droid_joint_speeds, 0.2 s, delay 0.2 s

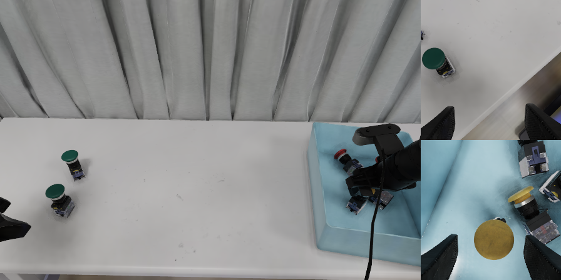R joints -11 103 -61 13 34 -33, 387 -347 88, 37 5 -93, 18 -98 1, 61. L joints 24 73 -45 -34 58 79, 264 298 167, 40 -33 -85, -64 -77 0, 62. Camera 4 -11 556, 75 -1 -66, -1 -100 1

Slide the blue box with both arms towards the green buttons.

[0.00, 0.00, 0.01, 0.01, -0.02, -0.01, 0.38, 0.00, 0.00, 0.00, 0.00, 0.00, 0.00, 0.38]
